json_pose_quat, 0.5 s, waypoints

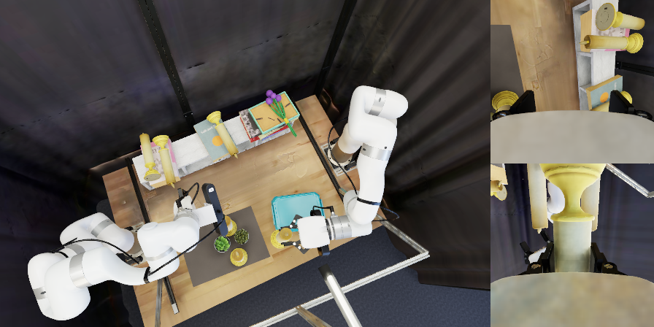R -261 -51 359, 27 95 -14, -96 27 0, 40. L -29 214 405, 48 -6 -87, 87 -9 49, 89. Camera -294 112 1481, 29 -13 -95, -41 -91 0
{"right": {"position": [-0.261, -0.051, 0.359], "rotation": [0.522, -0.458, 0.601, 0.395], "gripper": 0.040}, "left": {"position": [-0.029, 0.214, 0.405], "rotation": [0.190, 0.718, 0.649, 0.165], "gripper": 0.089}}

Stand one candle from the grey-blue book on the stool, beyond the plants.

{"right": {"position": [-0.266, 0.017, 0.291], "rotation": [0.523, -0.451, 0.603, 0.398], "gripper": 0.000}}
